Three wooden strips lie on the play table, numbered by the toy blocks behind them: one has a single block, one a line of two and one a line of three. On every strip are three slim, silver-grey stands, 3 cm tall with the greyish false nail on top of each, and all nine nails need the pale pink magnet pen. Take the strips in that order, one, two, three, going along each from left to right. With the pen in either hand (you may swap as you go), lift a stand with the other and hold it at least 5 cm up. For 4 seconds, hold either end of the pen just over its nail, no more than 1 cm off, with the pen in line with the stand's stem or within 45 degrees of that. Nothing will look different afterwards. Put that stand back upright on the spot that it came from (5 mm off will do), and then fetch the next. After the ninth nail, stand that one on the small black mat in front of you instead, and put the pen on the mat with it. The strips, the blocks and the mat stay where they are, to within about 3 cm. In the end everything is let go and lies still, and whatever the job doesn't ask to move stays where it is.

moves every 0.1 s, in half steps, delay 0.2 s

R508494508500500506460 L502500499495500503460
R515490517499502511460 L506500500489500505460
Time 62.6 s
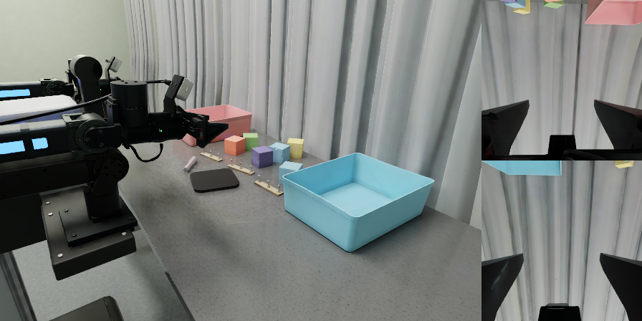C523 R488546417584507553447501585086 L417543519586506551449503586087

R528476536500504515460 L511500501482498509475
R540472549499508519471 L513498503476498511494
R536474542502508514484 L509496504479496508500
R535486544501508512495 L509500502479496508500
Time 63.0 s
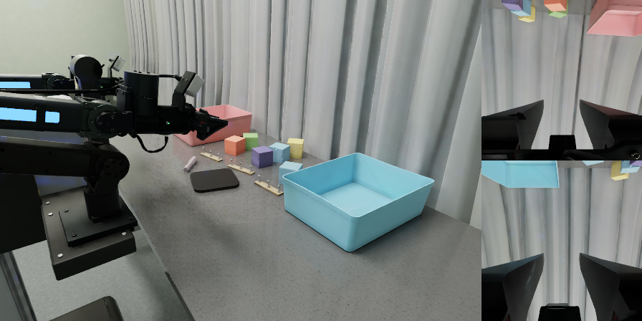C523 R492546424583521552447499585028 L419544519586517549449509586047

R537502554499506513500 L509500502478496510500
R541506561497506513500 L511500503475498513500
R526498536500506508500 L507500504484498509500
R523504537502506506500 L511504501484498509500
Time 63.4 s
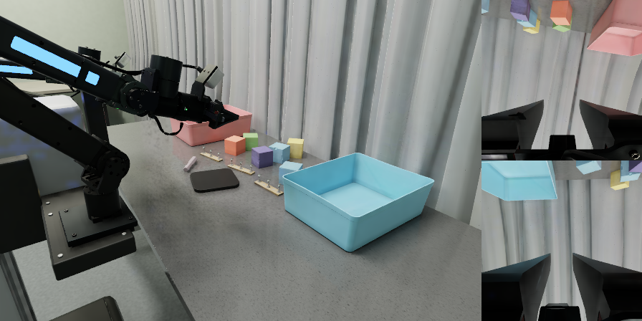C523 R499548434582532548450498587024 L421544519583530547447518583047

R526520549498506507500 L515504500480498510500
R529528561496504507500 L517502502476496511500
R519510538 L509502502484498509500
R514516538501506502500 L511504501484496509500
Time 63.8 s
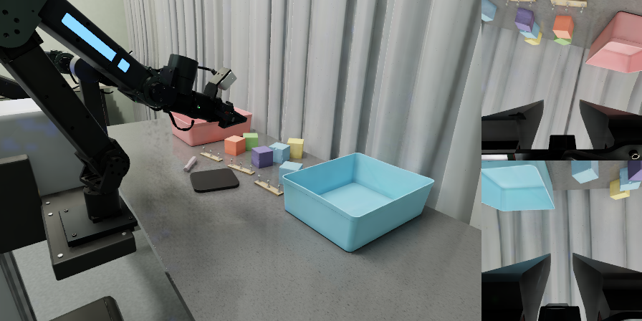C523 R504552443581538545452498588024 L423545519580541543444525579047

R517532547499506504500 L517508502480496512500
R517542555496506507500 L521508503478496512500
R514522536 L511504503486496508500
R511528532501504502500 L513506503486496508500
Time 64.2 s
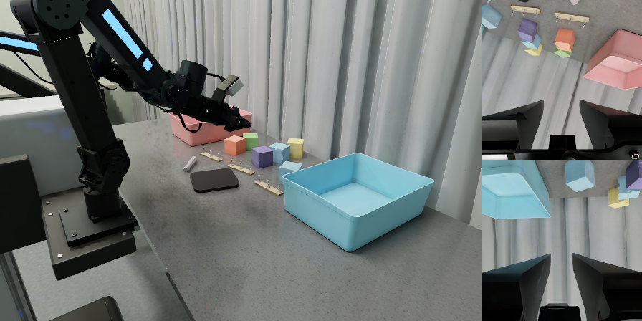C523 R506559451580542542454500589024 L426546519576552539441530575047

R510544539499504502500 L519510503481494513500
R508556545497504503500 L525512501477494515500
R508560531 L530520504474490517500
R507566519 L535526505469488523500
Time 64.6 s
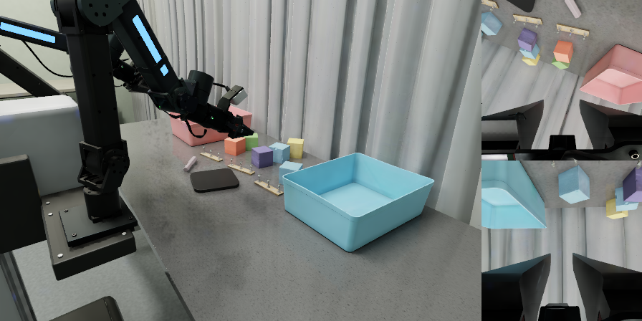C523 R508568458580545540455501589024 L430548520571562535436534569047

R504550507 L535534505467486525500
R501532504 L534538503469484525500
R502514501 L535546501470484527500
R502508499 L535550501472484528500
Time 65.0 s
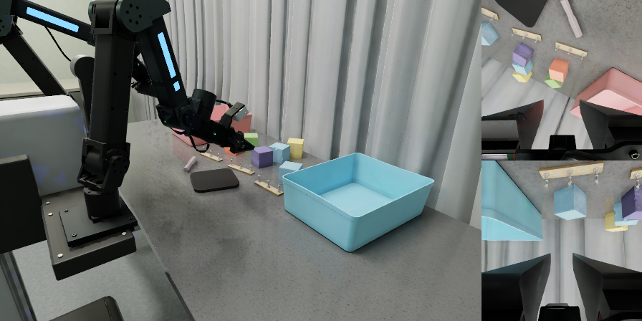C523 R508578461580545539455501590024 L437554521557578526425535556047

L534556501473482530500
R499504498 L531560500475480530500
R499504498 L528568497475480532500
R499504498 L526572495478480533500
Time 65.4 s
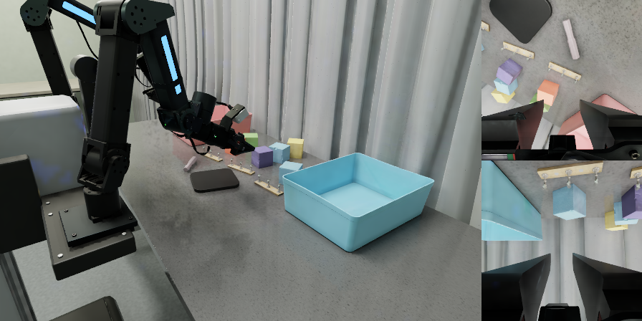C523 R509578461580544540456501590024 L445565521539591516414529542047

R499504496 L512546497487486522500
R499504496 L507548494489486522500
R499504498 L514560496486484526500
L507556496490488523500
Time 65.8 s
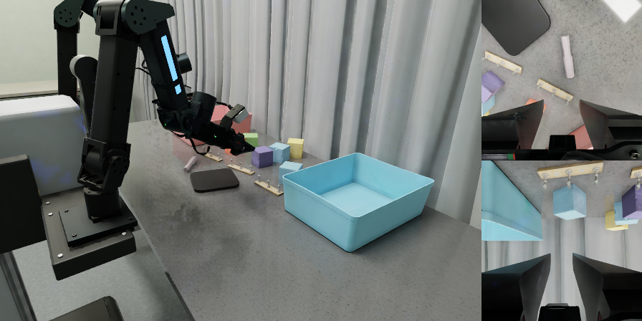C523 R509578461580544539456501590024 L450574520524597509407520530047

L501556496490488523500
R499504498 L507562496490486523500
L507568494488488526500
L498558492493492519500
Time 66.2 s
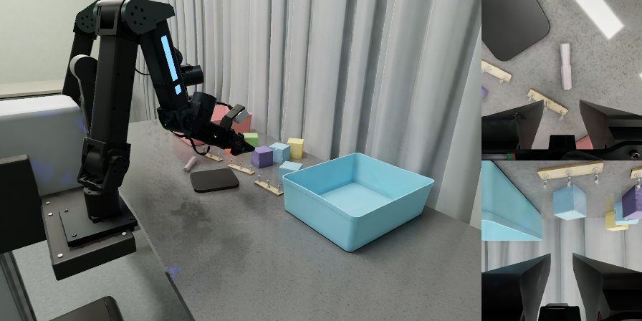C523 R509579461581544539456501590024 L453586519510599503403509521047

L495546497497496511500
L494540500498496507500
L494536500498498507500
L494530500500498506500
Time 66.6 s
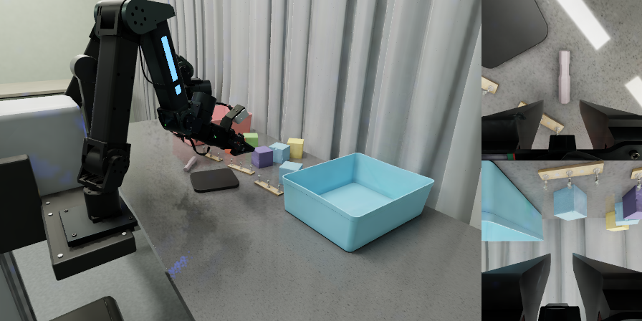C523 R509579461581544539456501590024 L454595518503600500402503518047

L494526500500500506500
L494522502
L492524500
L492524500
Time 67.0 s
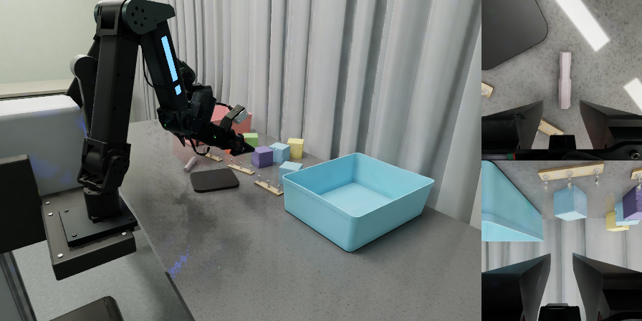C523 R509579461581545539456501590024 L454598518502600499401502517047

L490526501
L489520499
L489514499
L489510499
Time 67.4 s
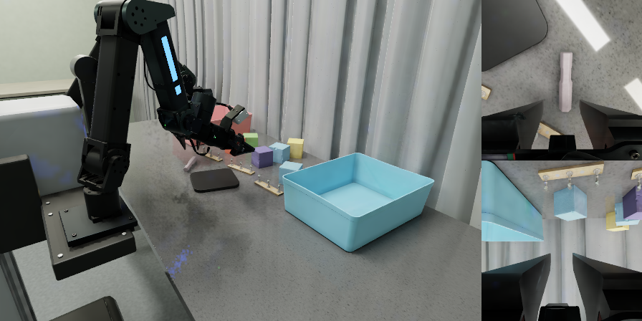C523 R509579461581545539456501590024 L454601518502600499401502517047

L487510499
L487510499
L490508501
L492506500
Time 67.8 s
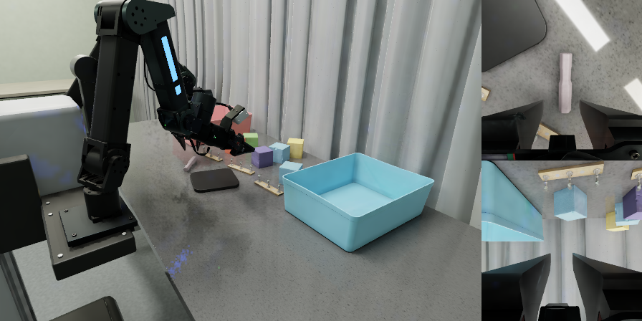C523 R509579461581545539456501590024 L454601518502600499401502517047

L492506500
L492506500
L492506500
L492506500
L494504502
L497502503
hold
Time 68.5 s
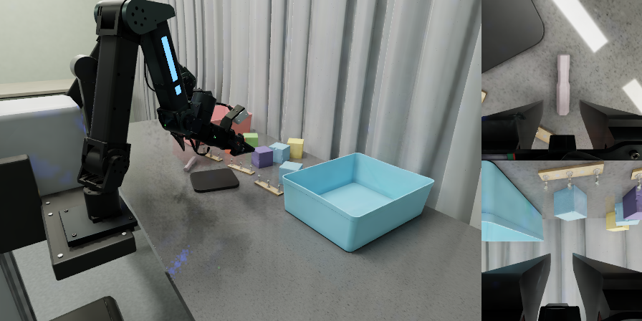C523 R509579461581545539456501590024 L453602518500600499401501517047

hold
hold
L501504512
L504508524
L506518536500504500500
